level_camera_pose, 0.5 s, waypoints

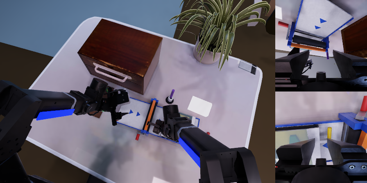R 104 737 108, -8 98 16, -93 -13 35, 28. L -71 661 201, 68 72 13, -19 1 98, 60. Camera 803, -2 92 39, 100 2 0
R526684277492598516407487535028 L482665300568572513481501598060

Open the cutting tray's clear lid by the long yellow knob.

R522684277486598514407482531028 L483664300569572512482500598060
